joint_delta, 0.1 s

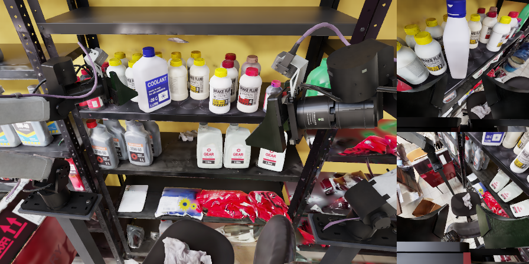R joints 104 49 56 -34 37 22, 24 -121 172, 41 84 -37, 88 -46 -8, 63. L joints -9 49 24 23 29 0, 298 271 118, 79 -61 -3, -61 -79 2, 79. Camera -381 -48 460, 80 10 -59, 12 -99 -1

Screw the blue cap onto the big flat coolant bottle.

R500500500500500500501 L499496486497502506501
